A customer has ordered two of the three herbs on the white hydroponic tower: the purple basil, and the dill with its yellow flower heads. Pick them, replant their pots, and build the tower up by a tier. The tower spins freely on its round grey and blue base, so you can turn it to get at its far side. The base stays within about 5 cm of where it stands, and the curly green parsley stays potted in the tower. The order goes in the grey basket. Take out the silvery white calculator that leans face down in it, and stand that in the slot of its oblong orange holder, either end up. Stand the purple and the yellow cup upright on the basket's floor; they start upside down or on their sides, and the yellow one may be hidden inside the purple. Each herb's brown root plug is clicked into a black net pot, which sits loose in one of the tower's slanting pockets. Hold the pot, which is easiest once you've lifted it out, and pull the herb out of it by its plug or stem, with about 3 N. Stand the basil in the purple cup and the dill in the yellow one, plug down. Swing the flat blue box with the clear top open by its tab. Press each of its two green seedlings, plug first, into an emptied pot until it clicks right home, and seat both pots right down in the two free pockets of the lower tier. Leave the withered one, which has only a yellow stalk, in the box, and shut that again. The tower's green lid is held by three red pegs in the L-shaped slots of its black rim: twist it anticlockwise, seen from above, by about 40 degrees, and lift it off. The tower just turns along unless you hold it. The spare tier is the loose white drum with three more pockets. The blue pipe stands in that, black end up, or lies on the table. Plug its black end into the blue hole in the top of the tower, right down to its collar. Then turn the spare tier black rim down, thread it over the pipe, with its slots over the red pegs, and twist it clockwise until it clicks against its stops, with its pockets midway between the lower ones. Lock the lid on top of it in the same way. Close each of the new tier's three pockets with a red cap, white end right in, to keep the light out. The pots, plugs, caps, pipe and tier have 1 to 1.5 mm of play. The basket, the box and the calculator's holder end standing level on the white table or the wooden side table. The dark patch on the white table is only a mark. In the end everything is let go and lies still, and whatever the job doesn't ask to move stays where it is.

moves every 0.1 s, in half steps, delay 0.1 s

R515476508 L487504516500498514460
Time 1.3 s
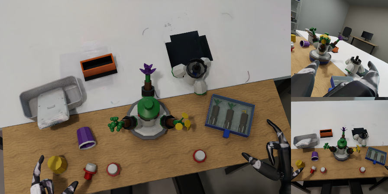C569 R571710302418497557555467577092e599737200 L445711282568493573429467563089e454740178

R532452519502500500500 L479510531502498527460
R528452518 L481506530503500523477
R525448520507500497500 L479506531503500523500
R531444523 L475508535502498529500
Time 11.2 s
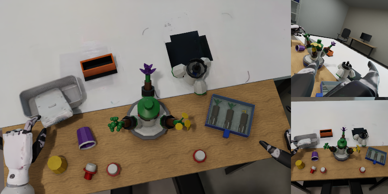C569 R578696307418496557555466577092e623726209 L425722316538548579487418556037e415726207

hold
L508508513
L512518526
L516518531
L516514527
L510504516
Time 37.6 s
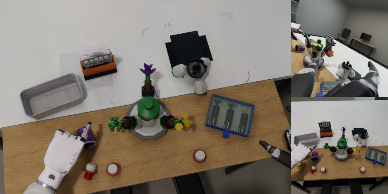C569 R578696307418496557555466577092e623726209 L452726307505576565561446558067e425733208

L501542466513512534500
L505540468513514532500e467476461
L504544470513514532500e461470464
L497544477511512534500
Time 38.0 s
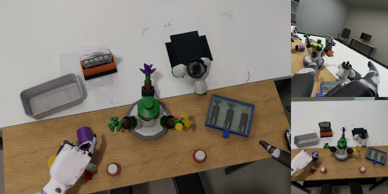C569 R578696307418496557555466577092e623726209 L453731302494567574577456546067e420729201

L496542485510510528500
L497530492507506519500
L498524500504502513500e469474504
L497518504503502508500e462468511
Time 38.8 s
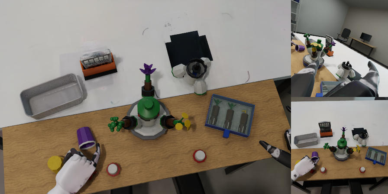C569 R578696307418496557555466577092e623726209 L452741301487559580588470537067e412723200

L501508508e482484513
L497504504
L497496504
hold
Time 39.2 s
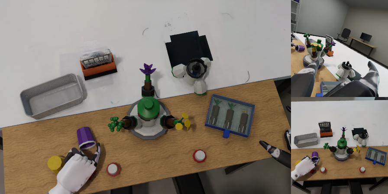C569 R578696307418496557555466577092e623726209 L452741302487558580589471536067e411722201

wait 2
L498510516
L496520528
L495522532
L500516528
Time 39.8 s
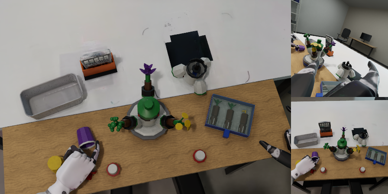C569 R578696307418496557555466577092e623726209 L451745305486558580589471536067e411722204

L501508518e497498520
L503502508e494494511
L504500503500500500460
L498500502500500500460
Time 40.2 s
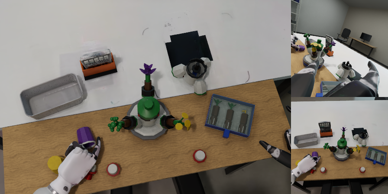C569 R578696307418496557555466577092e623726209 L452745307487558581589471536051e411722206

L500500500500500500460
L498500502498498500460
L500500500498500500460
L500502500500500502460
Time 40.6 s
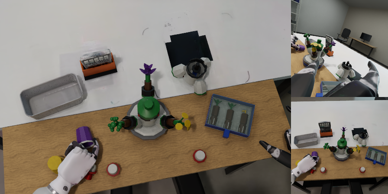C569 R578696307418496557555466577092e623726209 L451745307487558580588470536050e411722206

L500480500
L500456500
L500430502
L497416504
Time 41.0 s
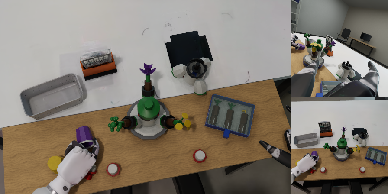C569 R578696307418496557555466577092e623726209 L452738307487560579588471537050e408719207

L497440504
L497472504e483480508
Le489488504
hold
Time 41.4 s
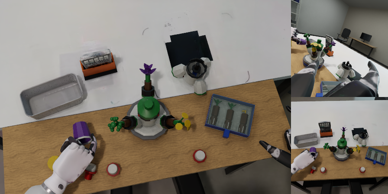C569 R578696307418496557555466577092e623726209 L452732307487558580589471535050e406716208

hold
hold
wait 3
R483498506499490510472 L498472512492502489490
R466496513497480520472 L495446523483504477490
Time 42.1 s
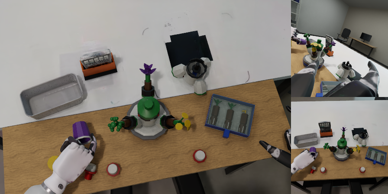C569 R578696307417495556554468578078e623726210 L452732307490562578588468537050e404714210

R468494513497482518488 L490442527490504484490
R465490517499482518500e506500539 L493436531490506484490e465440545
R457490518496476524500e505498547 L502434531481508475490e464428553
R473492516498484514500 L494448525492504489490
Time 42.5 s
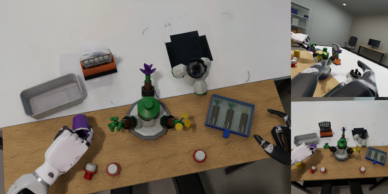C569 R570697309411483543546480587064e622727215 L453721311506572569582458538050e400707216

R471488518500484514500 L498446526494504489490
R459490516499476522500 L509446524481508477490
R450490521498472526500 L514434528480508473490e482438552
R450488525496474528500e480512556 L513428532484508473490e484432552
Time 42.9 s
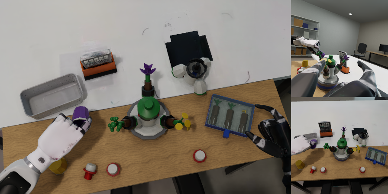C569 R564696312409473531535487593064e620728223 L454712315520578559576450541050e397699224

R448486525496474528500e475512557 L516432529483508475490
R448484523498472526500 L520434527482508473490
R450484523498472528500 L529442522480510473490
R448486525498474528500 L533446521482510471490e505466545
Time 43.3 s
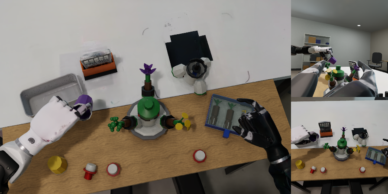C569 R553696316411456514517498599064e614731233 L458700320541580544566441547050e396690233

R448486525498474528500 L542450518482510471490e507470546
R446484522496472528500 L542452518480510473490
R446482522496474528500 L546454515480510471490
R446480520498476526500 L553458512480510469490
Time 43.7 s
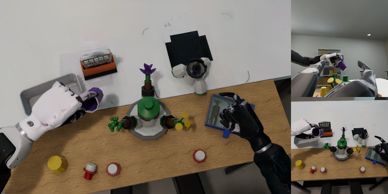C569 R545695320418443502501503600064e608733240 L464692322558576531556436552050e398687240

R443470516499482520500 L557466508478510469490
R442460510500486516500 L557470508478508469490
R461468504501492510500 L564472505480510469490
R482482501501496504500 L566476504478510469490
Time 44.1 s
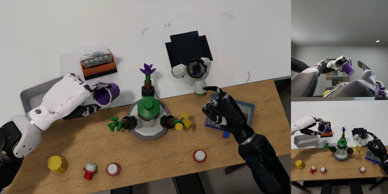C569 R536690321425435495491504599064e601734246 L475686323575565516545433560050e403688246

R494492501 L570480502478510469490
R498496500 L575482499478510469490
R498496500 L579484496478512469490
R498496500 L584486492478512469490
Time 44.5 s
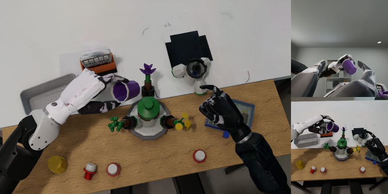C569 R536690322425434495491503599064e600734247 L487682324587549502534436569050e409693252

R498496500 L586490490478510469490e558554529
R498496500 L587492489478510469490e563558525
L558494488485508476490
L556500488487508478490
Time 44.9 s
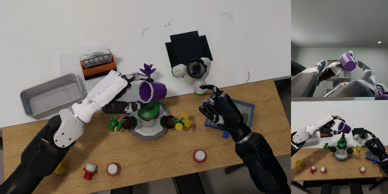C569 R535690322425434495490503599064e600734247 L502681322594532491528440575050e418701257

L558496492485504478490
L562500491485506478490
L554500488488506482490
L544502490492504485490
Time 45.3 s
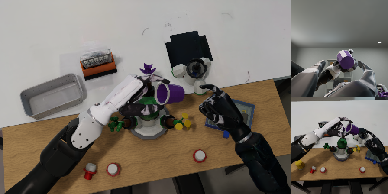C569 R535690322425434495490503599064e600734248 L512680321597518486521444580050e426707260

L536502491494504487490
L532504491494504489490
L525504494493502491490
L521502495495502493490
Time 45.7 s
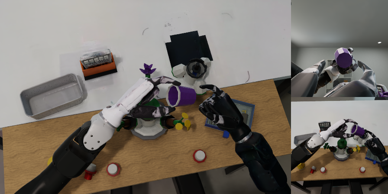C569 R535690322425434495490503599064e600734248 L517680320598512484520446582050e430710260

L519502495497502493490
L519500495497502493490
L519502495495502493490
L515502496497500493490
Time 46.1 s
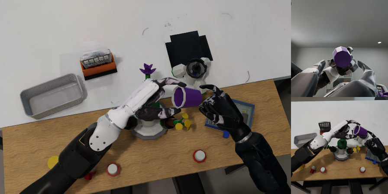C569 R535690322425434495490503599064e600734248 L520680319598508483519447583050e432711261

L508502497
L504500499
hold
hold
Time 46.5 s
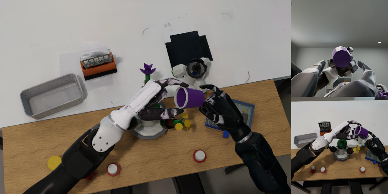C569 R535689322425434495491504599064e599734248 L520680319598507483518448583050e434712261

hold
R486488500
R472478500500500498500
R468472497
R472472498
R484484498
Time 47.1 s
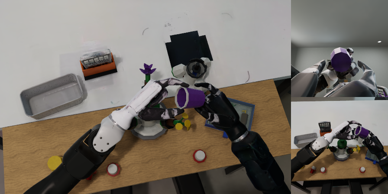C569 R530685322424435495490504599064e598734250 L521681319598507483518448583050e434712261

R492492497
R498500500500502498460
R500502500500502498460
R500500500502500500461
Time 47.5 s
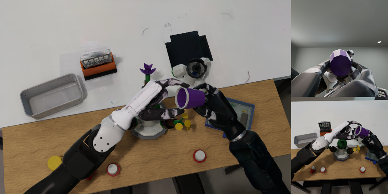C569 R530685322424435495491504599042e597734251 L521681319598507483518448583050e434712261

R500500498502500500463
R500500500500500500463
R498502500500500500463
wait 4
L500500500500500500524
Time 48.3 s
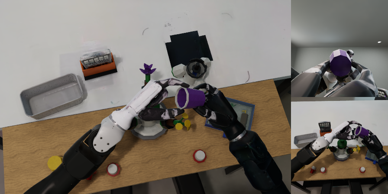C569 R530685322424435495491504599042e597734251 L521681319598507483518448583050e434712261

L500500500500500502524
L500500500500500500519
L500500498500502500505
hold
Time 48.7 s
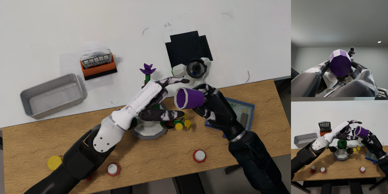C569 R529685321424435495490504599042e596734251 L521680319598507483518448583065e433712260

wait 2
L482498501
L467498505
L464500509
L468500509
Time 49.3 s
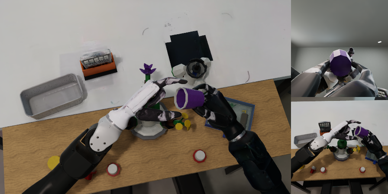C569 R529685322424435495490504599042e596734251 L517680319598507482519447583065e431711260

L473500504
L475500504
L477500505
L479502505
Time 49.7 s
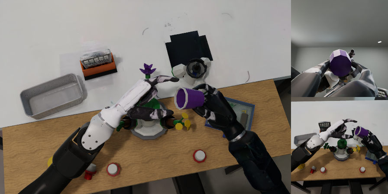C569 R529685322424435495490504599042e596734251 L514680320598507482519447583065e429710259

L481500503
L481500505
L483500504
L490502502
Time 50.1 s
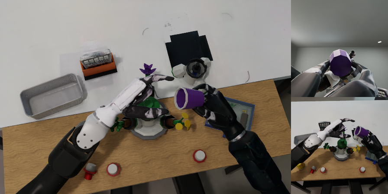C569 R529685322424435495490504599042e596734251 L511680321598507482519447583065e428710258

L494500501
L496502501
L496502501
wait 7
R504486472511506494490
R510472447522510489490
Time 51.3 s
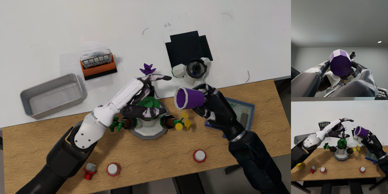C569 R529683318423437493492499600042e598734249 L510680321598507482519448583065e427710258

R512472447522510491490
R511482455522512487490
R508484457526516486490
R510484463531516484490
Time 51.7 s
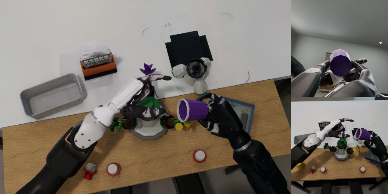C569 R531679310417445490499483599042e600734247 L510680321598507482519448583065e427710258

R508488473531516484490
R505494482531516484490
R504494486531516484490
R501498492531516484490
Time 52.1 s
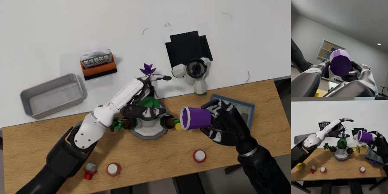C569 R532677306411456489508461592042e602734246 L510680321598507482519448583065e427710258

R503498496531516484490
R502500500531516484490
R502500502533516483490
R499498506533516483490
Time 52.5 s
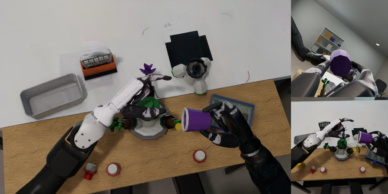C569 R532677305405469491512441580042e603734246 L510680321598507482519448583065e427710258

R499498508531516484490e484502510
R499498510531514484490e480504511
R499500510530514486490
R496500512532516487490
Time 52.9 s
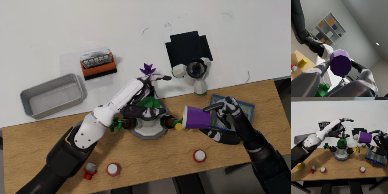C569 R532678307402483496511423563042e602733248 L510680321598507482519448583065e427710258

R498500514532516487490
R498498514532516487490
R500498516532516487490
R498496514532516487490 L506484511488510502460
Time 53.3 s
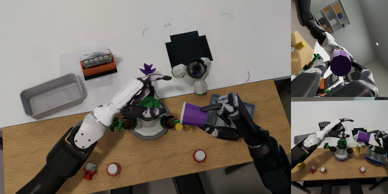C569 R530678309401490505511411543042e604730252 L510680321598507482519448583065e427708259

R504502517536516477490 L511470522475520504460
R507496519535518481490e562432546 L513464532473524506478
R505500521535518479490 L515466535475526506500
R505496521535518483490 L517482537473526506500
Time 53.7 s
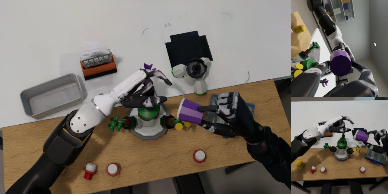C569 R530680311401503515501402520042e614720259 L511676325594503465534466588027e429702265

R501500520533516485490 L521490535473526504500
R500498516533516485490e519464525 L525508534473526506500
R500498516533516485490e522458528 L525516534471526506500
R502496516533516485490 L526522528473522504500
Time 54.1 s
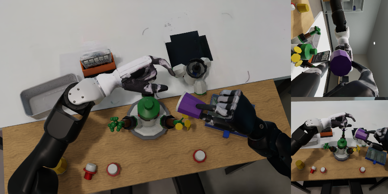C569 R529682313404509527490400499042e615716262 L513678330586497448551485585027e435694273

R504494517528514488490 L525522522479518503500
R500496514522510491490e513468518 L524520516485514504500
R502494510513506496490e519464519 L519510509492508503500
R503492508513506494490 L520502499496506501500
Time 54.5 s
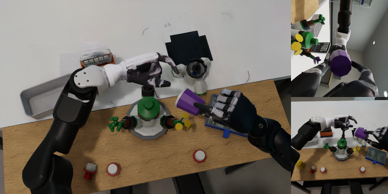C569 R529683315407511534483402487042e618712265 L515682334581492441558496581027e443690278

R505490509515506496490 L521502493
R501494506513506496490e512472514 L522504491498504502500
R501496506511506496490e514468514 L522506491496504501500
R503494507513506494490 L521506493496504501500
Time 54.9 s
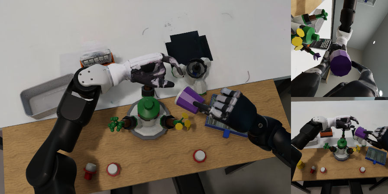C569 R529683317409513539478405480042e620708267 L518682332579491439561497580027e445689279

R503488507515506496490 L521506493496504501500e507492505
R501492504510504499490 L517506494e503490505
R502494500e507482509 L510504498
R502496500e507482507 L506500501
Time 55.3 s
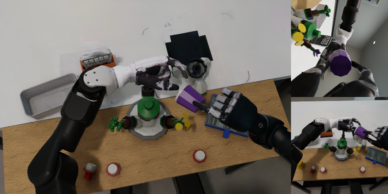C569 R529683317410511541477406475042e621706268 L520684331578490438562499578027e445689279

R502492502 L504498501
R504488503
R502492500
R502492500
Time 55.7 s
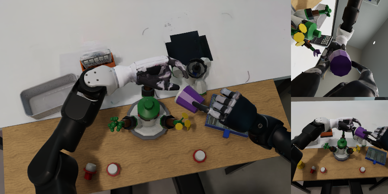C569 R529683317410512541476406475042e621704269 L520684331578490438562499579027e445689279

R502492502
R502494502
R502494500
R502494500
R502494500
R502494500
R502494500
R502494500
R502494500
R502496500
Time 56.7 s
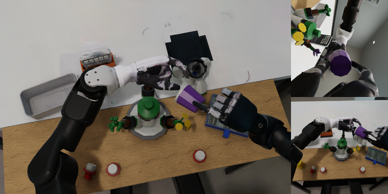C569 R529683317410512542476406475042e621704269 L521683331578490438562499579027e445688279

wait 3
L509498495
L518498488
L520500485500504500500
L516502488
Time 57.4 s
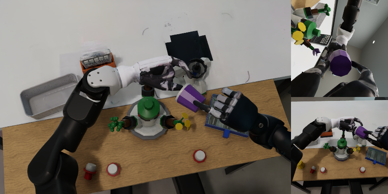C569 R529682317410511542477406475042e621704269 L523682330578491438562498578027e446689279

L511504494
L511502492
L514502490
L514504490
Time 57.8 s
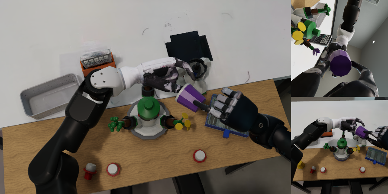C569 R529682317410511542477406475042e621704269 L525682329578492437563498578027e446689279

L512504490e494494501
L507506493e494494501
L501508496
L498500502502500500475
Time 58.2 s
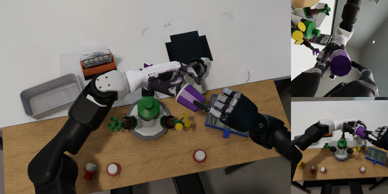C569 R529682317410511542477406475042e621704269 L527683327577490437563499577016e445689279

L498498502502500500475
hold
hold
hold
